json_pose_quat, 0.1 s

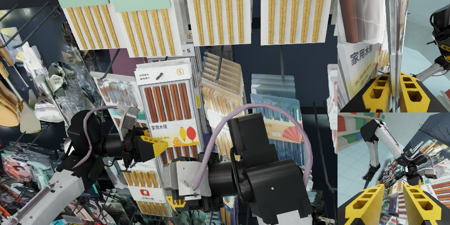R 89 -46 1225, 5 94 -35, 83 16 53, 35. L 247 17 1161, 10 -100 0, -95 -9 30, 9. Camera -248 -204 1743, 69 26 -67, 19 -96 -18
{"right": {"position": [0.089, -0.046, 1.225], "rotation": [0.253, -0.401, -0.718, -0.510], "gripper": 0.035}, "left": {"position": [0.247, 0.017, 1.161], "rotation": [0.550, 0.590, -0.389, 0.445], "gripper": 0.009}}

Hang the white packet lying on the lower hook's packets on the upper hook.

{"right": {"position": [0.089, -0.046, 1.226], "gripper": 0.036}, "left": {"position": [0.260, 0.017, 1.159], "rotation": [0.546, 0.598, -0.383, 0.446], "gripper": 0.000}}
